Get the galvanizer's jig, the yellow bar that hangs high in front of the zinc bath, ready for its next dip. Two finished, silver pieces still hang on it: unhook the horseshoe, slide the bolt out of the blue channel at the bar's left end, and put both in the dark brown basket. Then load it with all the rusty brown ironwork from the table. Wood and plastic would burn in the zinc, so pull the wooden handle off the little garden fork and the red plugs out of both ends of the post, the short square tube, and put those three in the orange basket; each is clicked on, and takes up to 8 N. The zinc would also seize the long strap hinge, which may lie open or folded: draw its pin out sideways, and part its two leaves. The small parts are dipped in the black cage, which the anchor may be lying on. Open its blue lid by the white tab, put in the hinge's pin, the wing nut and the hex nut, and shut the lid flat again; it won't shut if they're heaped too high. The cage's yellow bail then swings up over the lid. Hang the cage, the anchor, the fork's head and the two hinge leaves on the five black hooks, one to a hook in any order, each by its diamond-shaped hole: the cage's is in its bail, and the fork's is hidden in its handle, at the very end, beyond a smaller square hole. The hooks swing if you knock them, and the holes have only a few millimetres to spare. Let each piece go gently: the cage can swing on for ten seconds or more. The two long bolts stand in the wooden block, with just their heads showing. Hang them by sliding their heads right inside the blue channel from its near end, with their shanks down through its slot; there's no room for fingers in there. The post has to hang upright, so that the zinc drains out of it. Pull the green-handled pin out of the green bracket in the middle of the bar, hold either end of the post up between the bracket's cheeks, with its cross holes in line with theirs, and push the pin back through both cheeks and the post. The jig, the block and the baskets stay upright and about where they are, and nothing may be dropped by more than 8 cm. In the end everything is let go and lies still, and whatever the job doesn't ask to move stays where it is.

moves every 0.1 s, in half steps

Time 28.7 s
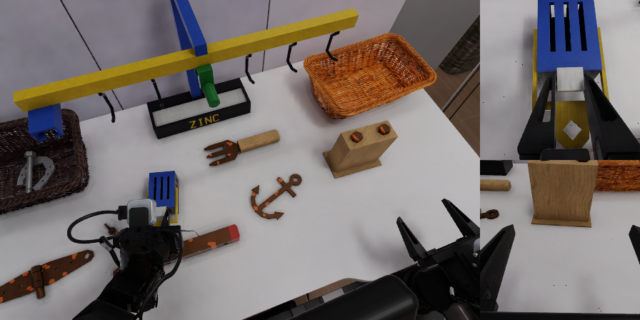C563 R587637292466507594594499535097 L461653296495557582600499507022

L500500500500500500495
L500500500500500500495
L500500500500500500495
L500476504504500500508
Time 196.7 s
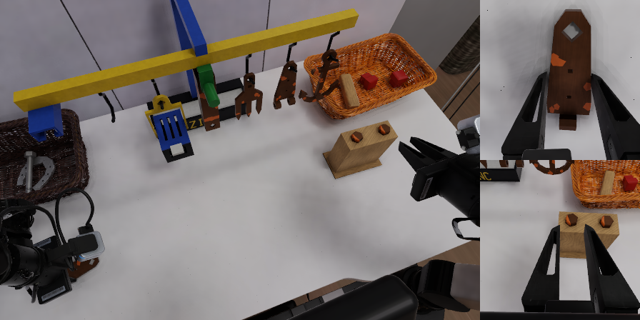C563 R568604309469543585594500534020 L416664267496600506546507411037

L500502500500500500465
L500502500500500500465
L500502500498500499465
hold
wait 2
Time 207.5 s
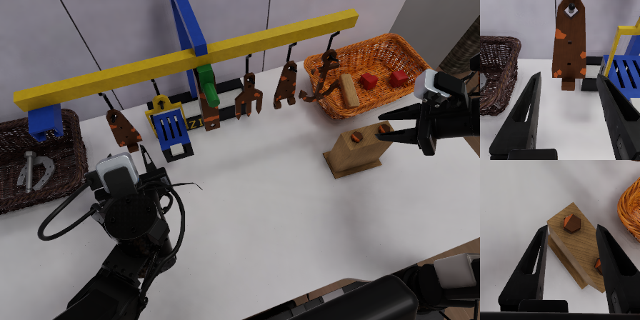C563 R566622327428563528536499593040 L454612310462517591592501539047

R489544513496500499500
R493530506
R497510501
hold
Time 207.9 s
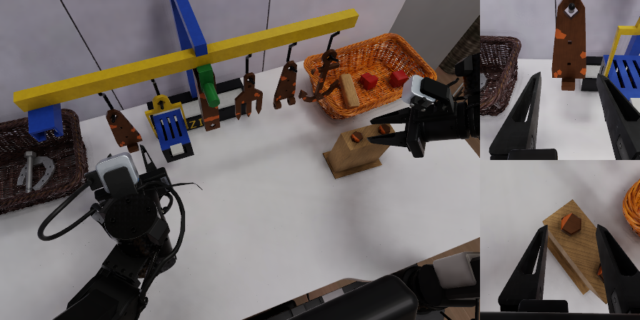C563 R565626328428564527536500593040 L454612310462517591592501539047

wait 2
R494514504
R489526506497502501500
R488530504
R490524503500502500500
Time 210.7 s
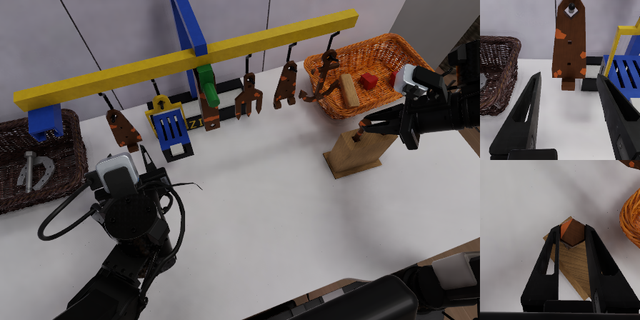C563 R562622330429565527537502593021 L454612310462517591592501539047

R499430502
R501430503
R501436503
R501442503
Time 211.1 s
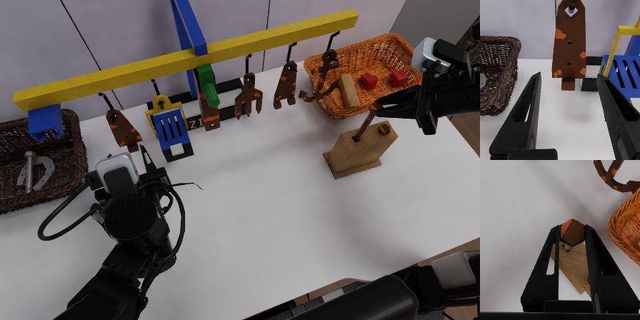C563 R562609330429565528537501593021 L454612310462517591592501539047

R500466504
R502488505
hold
hold
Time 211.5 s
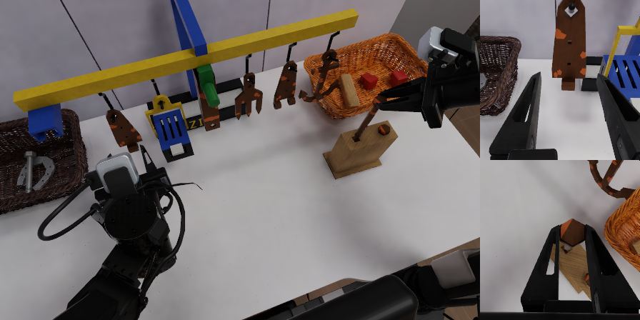C563 R562606330429565528537501593021 L454612310462517591592501539047

hold
hold
hold
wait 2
R473496492501494503490 L525494484501510513500
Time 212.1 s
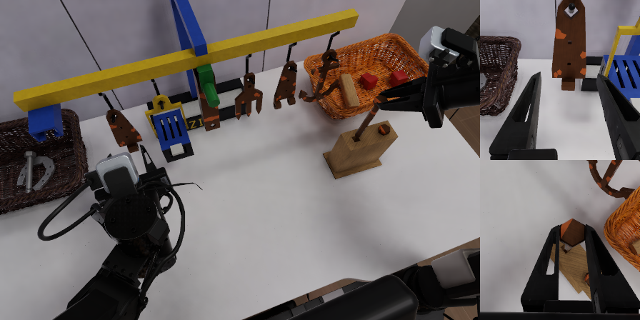C563 R562606330429565528537501593021 L454612310462517591592501539047

R446490483503488508490 L552488471501518526500
R414484473506478511490 L582484455501530535494
R400480465508474512490 L596476445502536539494
R390480462509472514490 L600476442502538539491
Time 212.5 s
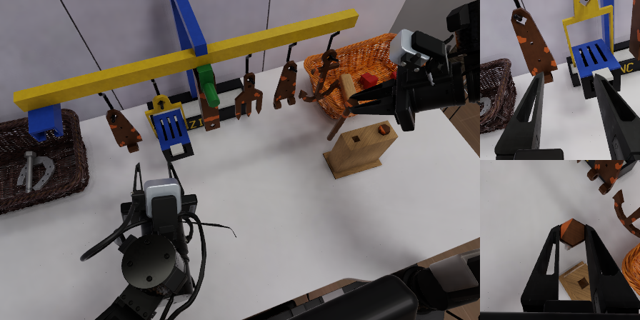C563 R548604327422560521527502596021 L467610303474509596594525523043

R390482462509470516490 L598474441502538539494
R389484461508468518490 L579480456503530531494
R390488462508468518490 L561484470503522520500
R388494463505468519490 L535492499501512509500
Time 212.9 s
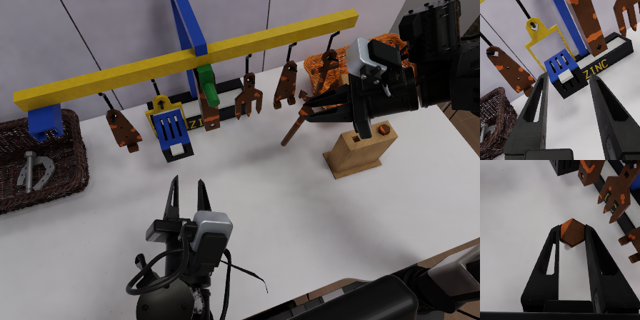C563 R525600319412547506505497600021 L483607294493505600588546504035

R388500463505466521490 L519498518499506502500
R388504463504464523490 L507502533
R388508463502464522490 L502508539496500499500
R392510464501464520490 L498508527
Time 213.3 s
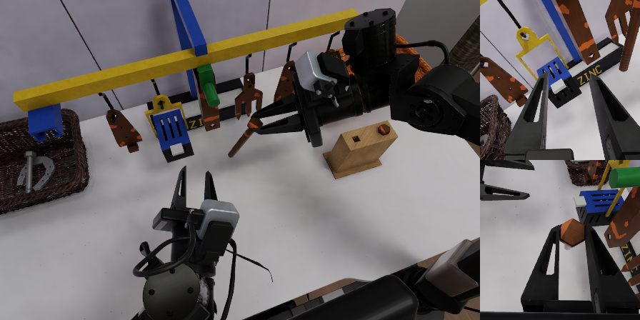C563 R506598313407534488485493599021 L485606298496505600589546501035

R393512467501464520490 L497504514
R411510474501472515490 L498500506
R428512481502480511490 L499498504
R461510491500490506490 L499500504
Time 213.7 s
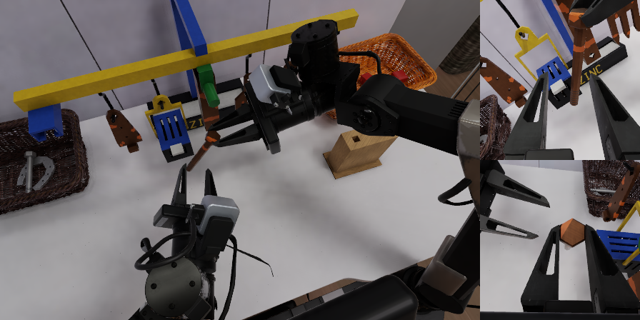C563 R489600308407523470467490594021 L485607299496505600589546501035

R482504495 L497500503
R494500498
R498496495
R498494495
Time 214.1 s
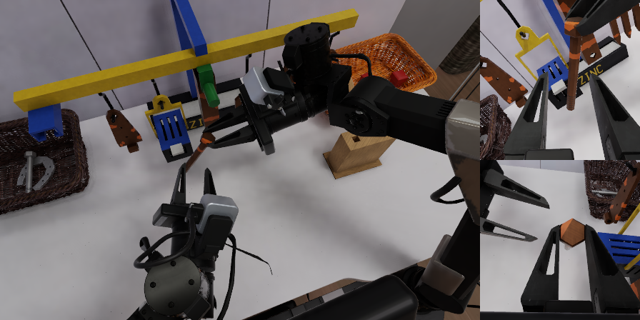C563 R488601308408523469466490594021 L485607300495506600589546502035

R498494495
R500498496
R499498497
hold
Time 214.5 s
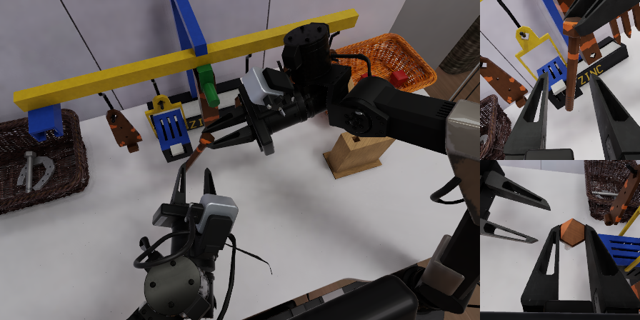C563 R488601307408522469466490594021 L485607300495506600589546502035

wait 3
L502502516502500501500
L505504530
L504508529501498503500
L502508527
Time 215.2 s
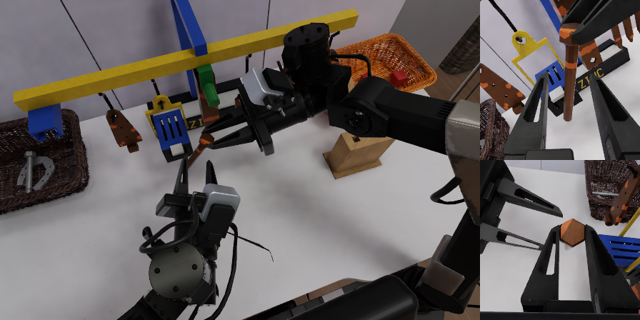C563 R488601307408522469466490594021 L485607303495505600589546502035

L504506523
L503504520501500503500
L501504515
L501504515
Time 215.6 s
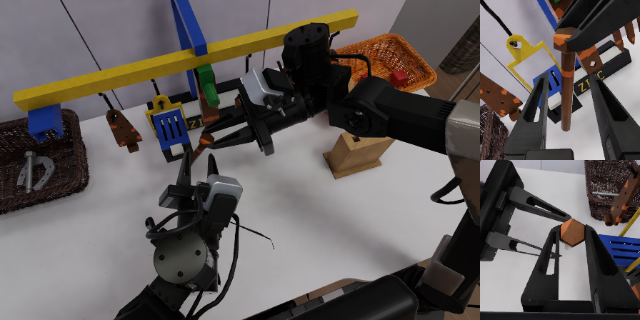C563 R488600307408522469466490594021 L486608307495505600588547502035

L500502517
L500500517
L499502513
L500500506502500501466
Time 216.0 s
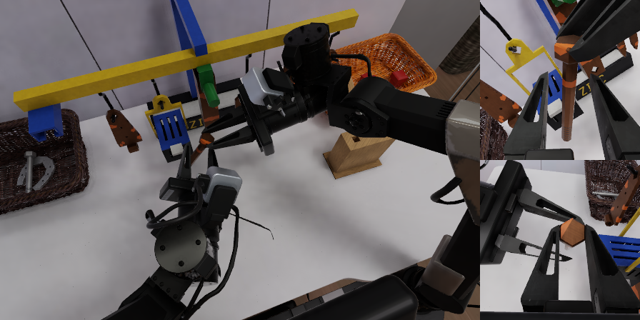C563 R488600307408522469466490594021 L485608310495504600588547502028

L499502502500500500466
L500502500500500500479
L503500499500500500490
L503500499500500500490
L503500499500500500490
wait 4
R500500500500498500516
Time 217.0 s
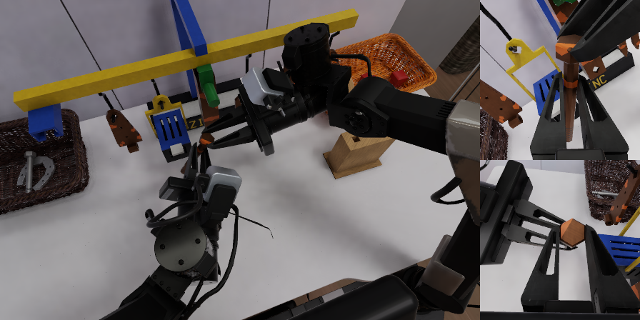C563 R488601307408523469466490594021 L485608310495504600588547503011

R500500500500500500516
R500500500500500500513
hold
hold
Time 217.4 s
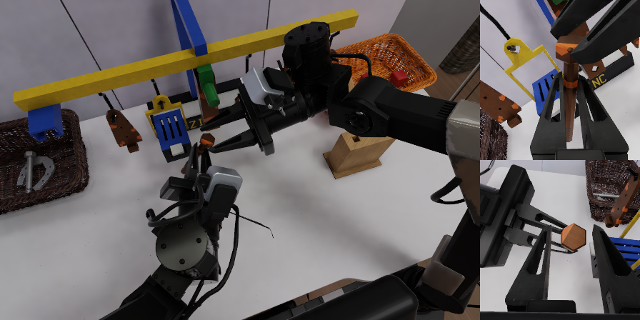C563 R488600307408522468466490593034 L485608310495504600588547503011

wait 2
R528494511
R557488520
R581490529497512497500
R589496530497520492500
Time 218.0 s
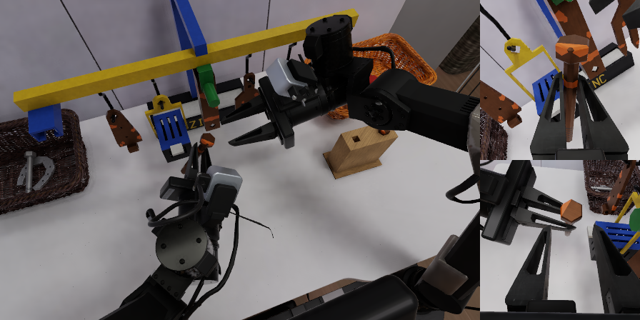C563 R498600310407524471468492595034 L485608310495504600588547503011

R605508523496532488500 L470496488502496494490
R617516524495542485500 L443490476503490486490
R627518521496544483500 L408484462507484477490
R629514522496544483500 L384472455509480471490
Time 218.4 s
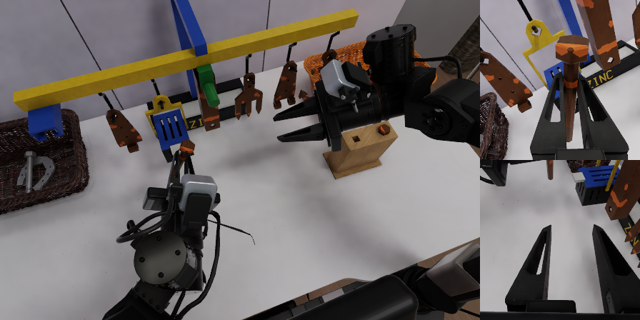C563 R519605316406534493493499600034 L476608306489504599592537508011

R629516522494546483500 L373468451510476469490
R627518521494546483500 L372464448510476469490
R624520523496546483505 L375466447512478470490
R624522523494546483505 L374468444511478472490
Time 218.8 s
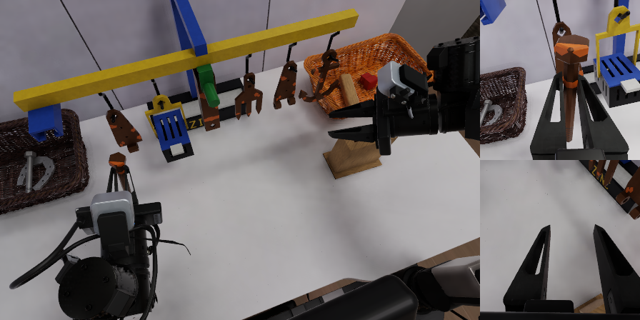C563 R543610321413545519523503597037 L453604298476502597596517523011

R624524523494546483500 L389470455509480476490
R624526524492548482500 L405472463509482478490
R624528524493548480500 L440476489508488486490
R624528524492546482500 L463482512507492492490
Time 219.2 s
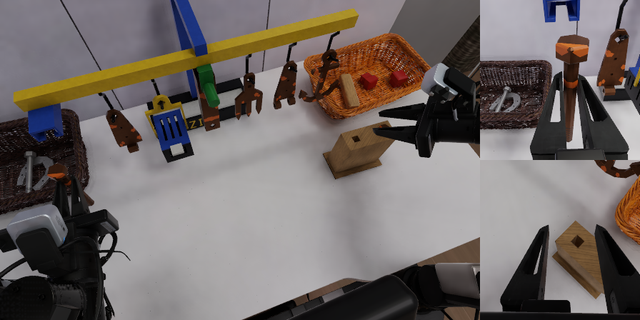C563 R566616326429557541552503585038 L439600293468502595595503532011

R605526522493540484500 L481486527507496494490
R590528522492534486500 L484494535504498495490
R550532520495520492500 L491498524
R521536519497510497500 L491502512
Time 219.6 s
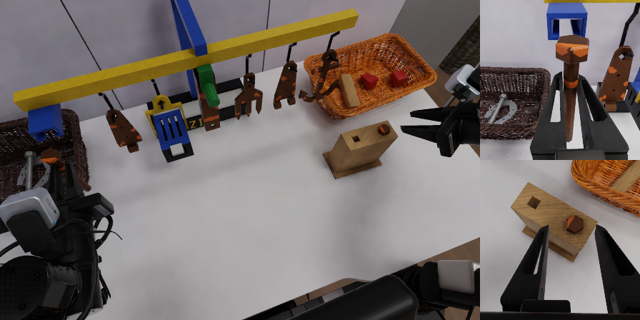C563 R580619329443563552567500574038 L437598297467500594594500533011

R502540518 L495502502
R493540517 L496500500
R494526510
R499514504
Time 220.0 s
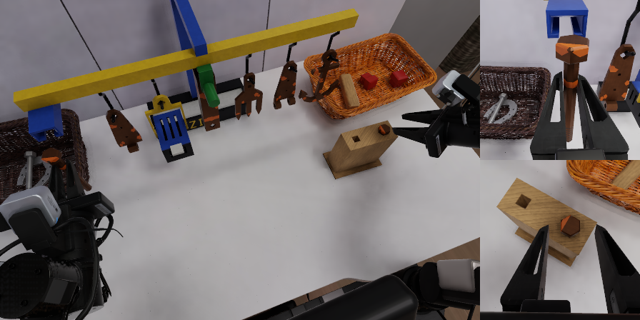C563 R580626332443564552568500574038 L437599298467501594594500533011

R502506501
R502504501
hold
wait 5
L498498506
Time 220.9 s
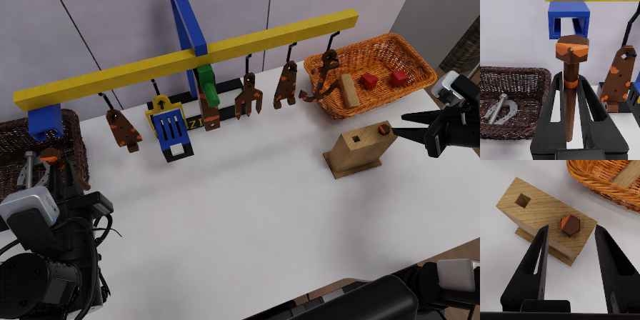C563 R580626332443564552568500574038 L437598298467500594594500533011

L496498511499502502490
L493496512
L490498513
L494498515
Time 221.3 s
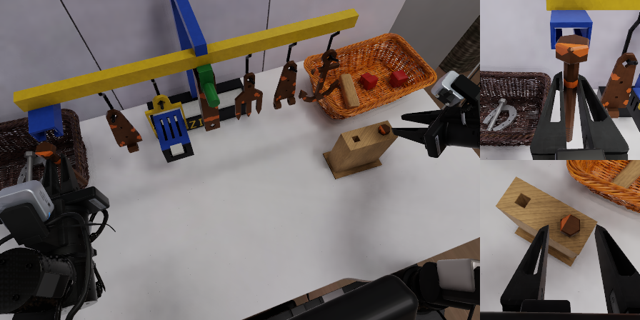C563 R580626332443564552568500574038 L435597300468499595595500532011

L495500518
L497502514
L495504513
L497504514
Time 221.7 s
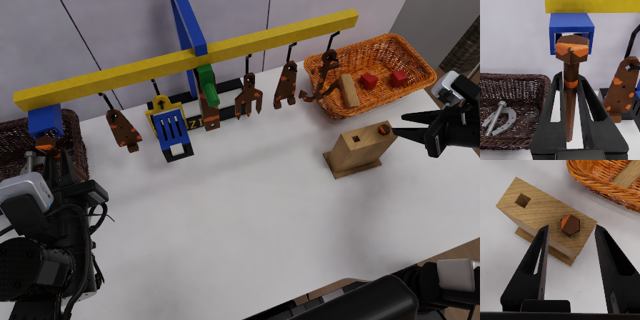C563 R580626332443564552568500574038 L435597302468499595595500532011

L496502516
L496502516
L494502515
L493502517
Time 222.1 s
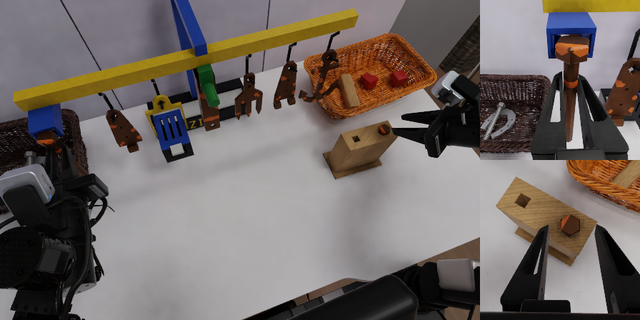C563 R580626332443564552568500574038 L434598305468500595595501532011

L495500513
L496498511
L497498514
L497498514
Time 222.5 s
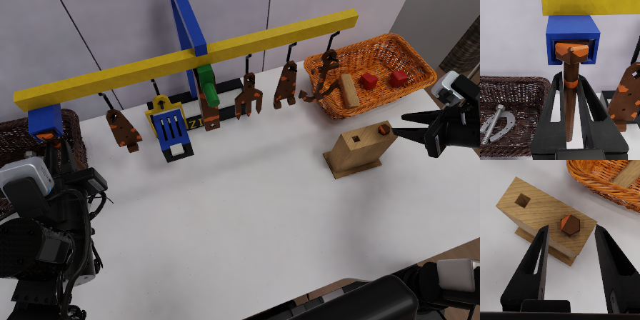C563 R580626332443564552568500574038 L433598307468500595595501532011

L497498514
L494500515
L495498513
L495498513
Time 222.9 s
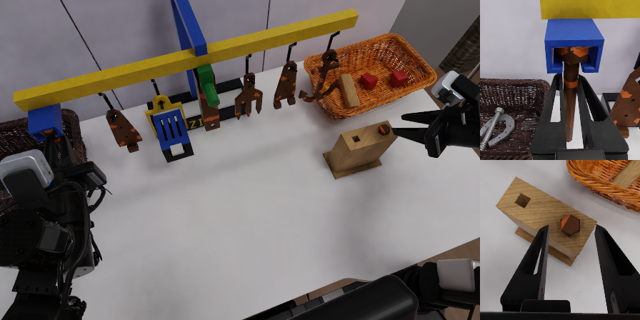C563 R580626332443564552568500574038 L433598309468500595595501532011

L496498516
L497500514
L495498513
L496500516
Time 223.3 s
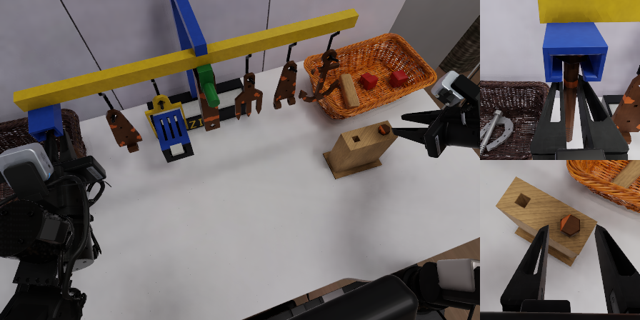C563 R580626332443564552568500574038 L432598311468500595595501532011

L495498513
L495498513
L496498516
L497498514
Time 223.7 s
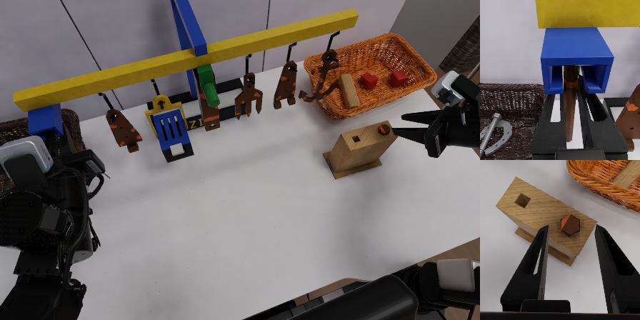C563 R580626332443564552568500574038 L431598314468500595595501532011

L497498514
L496500516
L497500514
L497498514
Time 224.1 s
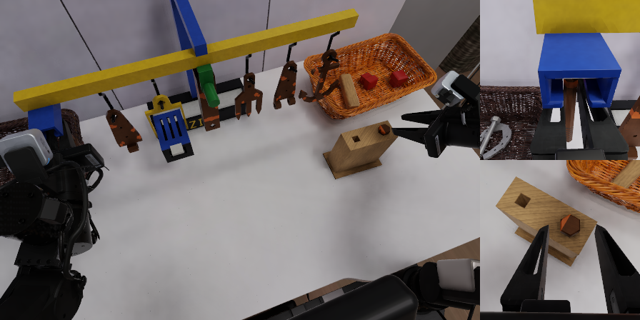C563 R580626332443564552568500574038 L430598316467500595595501533011

L496500516
L497498514
L497498507
hold
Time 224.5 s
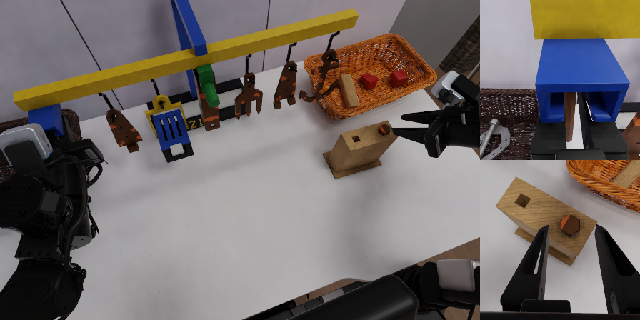C563 R580626332443564552568500574038 L429598318467500595595501533011

hold
hold
L502498501501500498516
L502498501501500498516
L502500501500500500513
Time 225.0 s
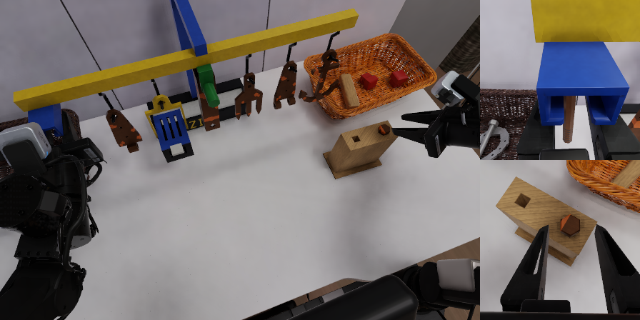C563 R580626332443564552568500574038 L429597318467500595595500533023

hold
hold
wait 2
L505500481
L510500468
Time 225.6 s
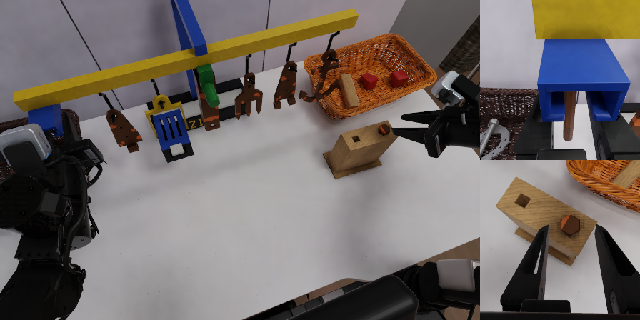C563 R580626332443564552568500574038 L430598317467500594594500533025

L514498463
L513492471
L509494476
L509496478
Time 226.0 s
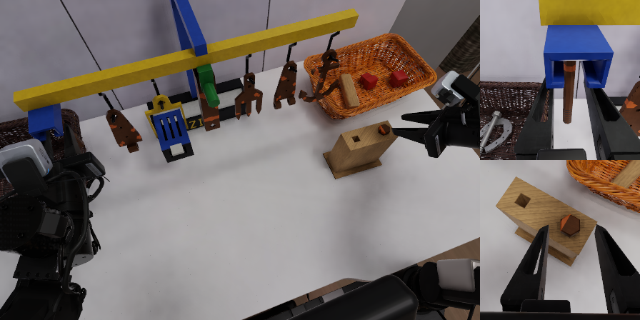C563 R580626332443564552568500574038 L431598312467500594594500533025

L508498479
L507496481
L507496481
L509498482
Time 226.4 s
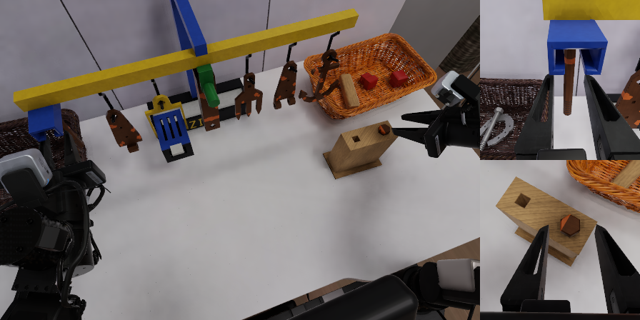C563 R580626332443564552568500574038 L432598309467500594594500533025

L508498486
L505498491
L502498494
hold
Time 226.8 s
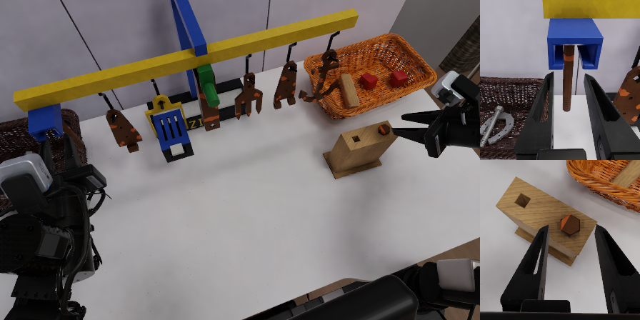C563 R580626332443564552568500574038 L433597308467500595595500533025

hold
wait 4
R496514505
R491526507498500499500
R489532506
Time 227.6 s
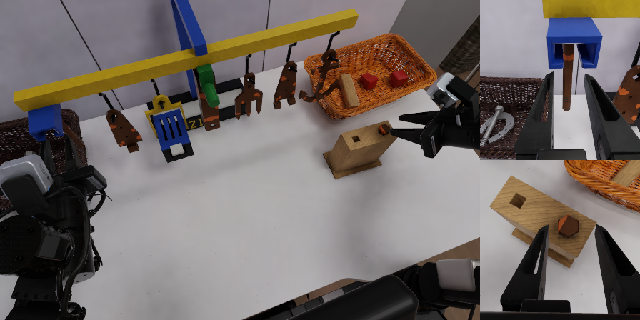C563 R580628333444564552568500573038 L433597307467500595595500533025

R490526505
R495518502
R495516502
R494514504
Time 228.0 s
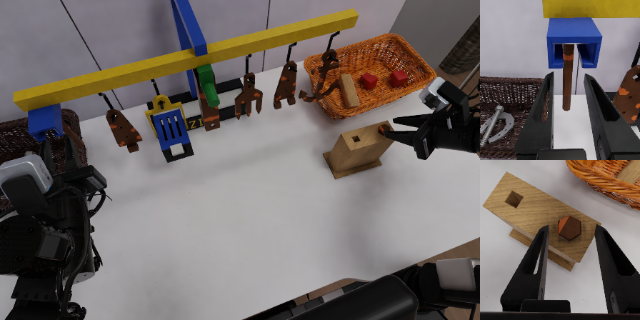C563 R579632334444565552568500573038 L433597307467500595595500533025

R492516503
R492516503
R493516502
R496512500497498501462
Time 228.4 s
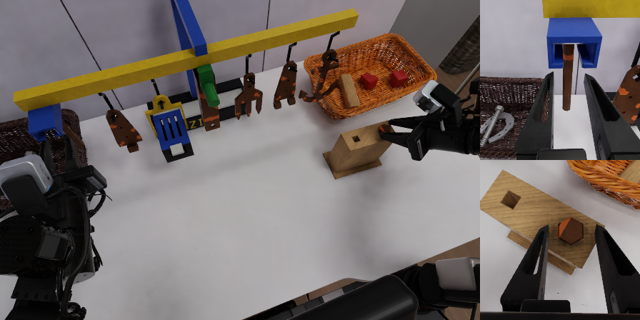C563 R577635335444565552568500573032 L433597307467500595595500533025

R498506499497498501462
R500502500500498500475
R500502500500500500481
R498502499500500500481
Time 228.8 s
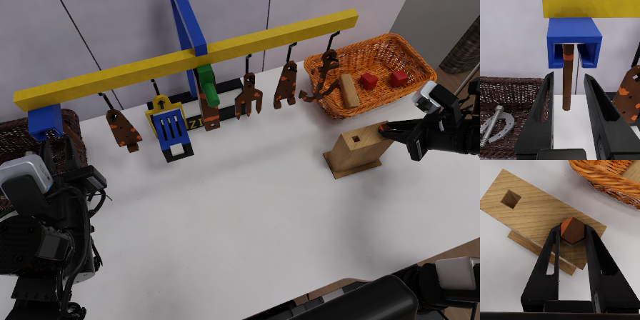C563 R577635335443565551568501574021 L433597307467500595595500533025

R498500499500500500481
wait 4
R500478500
R500454500
R499434502
R499428502
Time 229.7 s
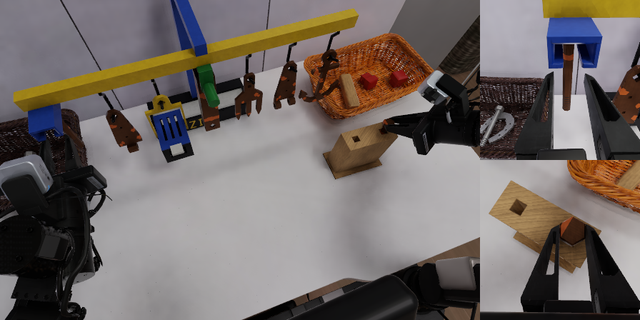C563 R577628335444566550568502574021 L433597307467500595595500533025

R501426503
R502426501
R501426503
R501428503
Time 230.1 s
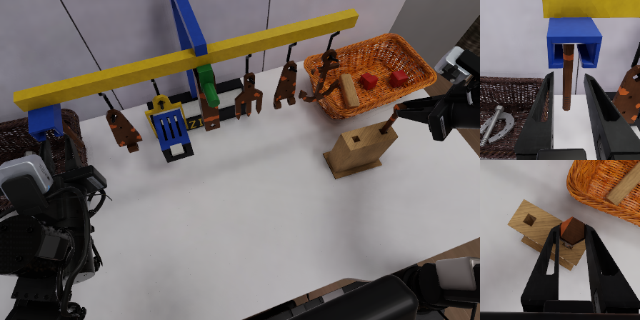C563 R577615335444566550568501574021 L433597307467500595595500533025

R501432503
R501438503
R500462504
R502484505
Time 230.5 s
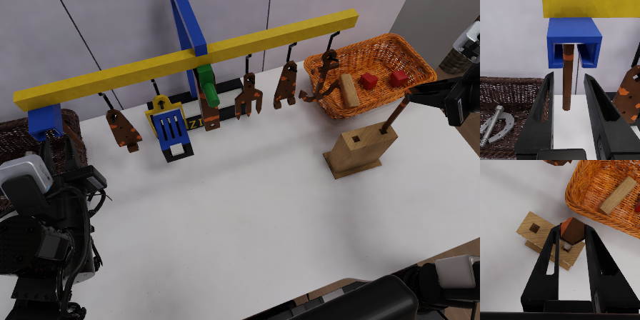C563 R577606335444565551568500574021 L433597307467500595595500533025

hold
hold
hold
hold
hold
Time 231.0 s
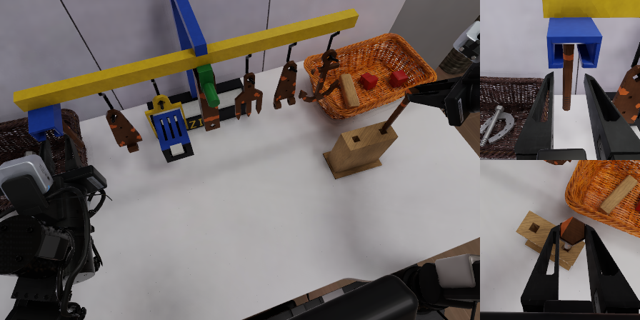C563 R577606335444565551568501573021 L433597307467500595595500533025

hold
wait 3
R470494488504490512490 L528504494496508511500
R438490476505480526490 L557508486491516524500
R410488461510470536490 L589510475486526535500
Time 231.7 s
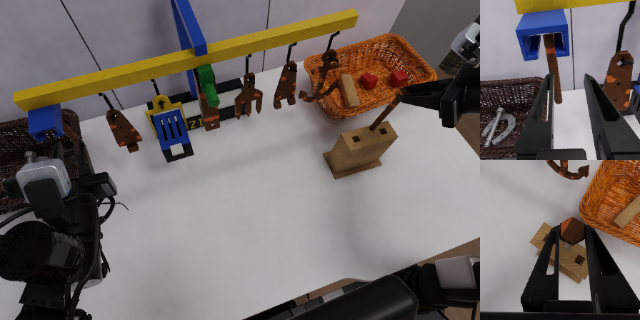C563 R570605333432557547561507579021 L440599306474501596596513526025

R392478452514464542490 L607510468484532541500
R386476445516462543490 L614512465483534543505
R384476444518462543490 L614512465483534543505
R385478442519462544490 L614512465483534543505
